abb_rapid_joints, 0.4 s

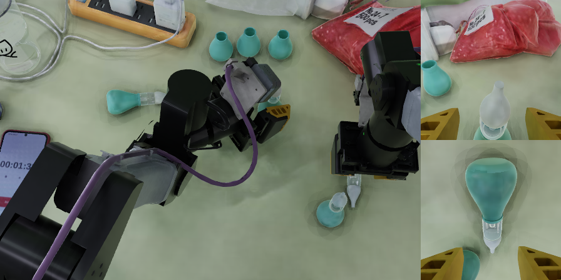R joints 1 104 73 -61 -1 9, 320 -222 56, -2 2 -100, -13 -99 -2, 41. L joints -28 126 63 45 30 10, 441 -101 68, 49 -83 -27, -86 -51 -1, 50. Camera 58 10 801, 39 -2 -92, -4 -100 0
T_ROB_R: MoveAbsJ [0.7,104.3,73.5,-60.5,-1.1,8.6], vmax, fine, tool0;
T_ROB_R: g_MoveTo 40.7;
T_ROB_L: MoveAbsJ [-28.4,125.6,62.7,44.8,29.8,9.8], vmax, fine, tool0;
T_ROB_L: g_MoveTo 50.5;

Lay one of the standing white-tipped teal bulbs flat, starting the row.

T_ROB_R: g_MoveTo 40.0;
T_ROB_L: MoveAbsJ [-28.7,126.4,63.8,44.1,29.6,10.0], vmax, fine, tool0;
T_ROB_L: g_MoveTo 50.0;
